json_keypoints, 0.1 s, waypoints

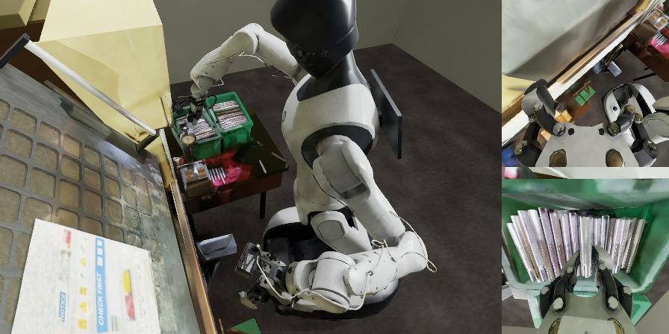R 534 -412 139, 30 17 -94, 50 -86 1, 20. L 250 453 332, 74 -30 -60, -36 -93 2, 120. Camera 236 759 1080, 0 -68 -74, -100 0 0
{"right": {"points": [498.8, -432.3, 252.1, 524.3, -395.2, 139.0, 544.2, -429.6, 139.3]}, "left": {"points": [161.2, 489.6, 403.5, 224.9, 388.0, 333.2, 275.5, 518.7, 329.9]}}

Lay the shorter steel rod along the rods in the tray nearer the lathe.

{"right": {"points": [499.2, -432.3, 263.6, 524.8, -394.9, 150.6, 545.3, -430.0, 151.0]}}
